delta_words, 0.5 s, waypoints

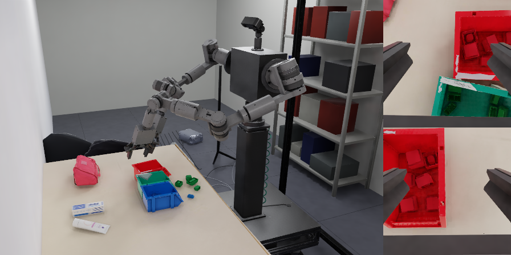R -240 754 1710, -37 90 -23, -48 2 87, 74. L -274 734 1587, -31 89 34, 85 10 51, 74. Camera 896, 0 34 94, 100 0 0

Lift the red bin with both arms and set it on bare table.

R right 3 down 24 near 6 ccw 1 close 14 L left 1 down 29 away 7 cw 1 close 15
